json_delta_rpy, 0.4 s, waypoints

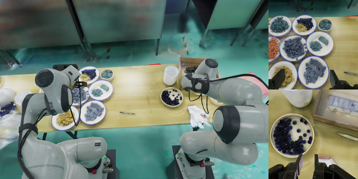R 415 -364 190, 18 3 -98, 10 -100 -1, 27. L 349 361 409, 50 1 -87, -2 -100 -2, 87. Camera -200 35 1171, 55 -1 -84, -6 -100 -3

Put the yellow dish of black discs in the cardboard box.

{"right": {"position": {"x": 56.6, "y": 2.9, "z": -113.8}, "rotation": {"roll": -0.2, "pitch": 9.6, "yaw": 4.8}}}
